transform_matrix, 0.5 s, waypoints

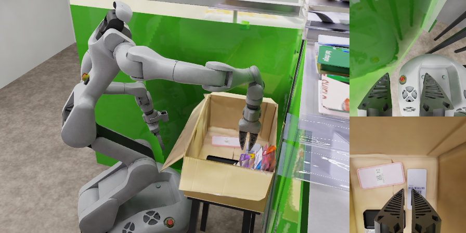R 540 -223 -19, -1 1 -100, 86 -51 -1, 24. L 199 211 -258, 26 0 -97, 0 -100 0, 119. Base. Camera -104 -1378 1037, 20 80 -56, 97 -24 0
right matrix: 0.514 0.858 -0.005 0.540 0.858 -0.514 0.007 -0.223 0.003 -0.008 -1.000 -0.019; gripper: 0.024
left matrix: 0.966 0.000 0.258 0.199 0.001 -1.000 -0.003 0.211 0.258 0.003 -0.966 -0.258; gripper: 0.119
base: 0.000 0.000 0.000

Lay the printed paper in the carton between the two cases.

right matrix: 0.515 0.857 0.002 0.541 0.857 -0.515 0.002 -0.223 0.002 0.001 -1.000 -0.029; gripper: 0.000
left matrix: 0.966 0.000 0.257 0.199 0.001 -1.000 -0.004 0.211 0.257 0.004 -0.966 -0.257
